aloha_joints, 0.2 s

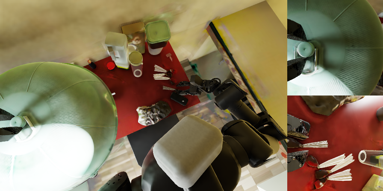R joints 29 -43 -13 -144 -10 57 47, 322 -229 66, 39 50 -78, 79 -62 0, 31. L joints -10 144 6 -91 52 25 -99, 354 420 547, 1 -3 -100, -95 -31 0, 37. Camera 207 68 958, 18 -8 -98, -40 -92 0
[-0.175, 2.517, 0.109, -1.586, 0.910, 0.437, -1.719, 0.40, 0.499, -0.753, -0.227, -2.514, -0.173, 0.996, 0.823, 0.33]

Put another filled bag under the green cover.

[-0.175, 2.517, 0.109, -1.586, 0.910, 0.437, -1.719, 0.00, 0.420, -0.791, -0.163, -2.461, -0.181, 0.959, 0.848, 0.32]
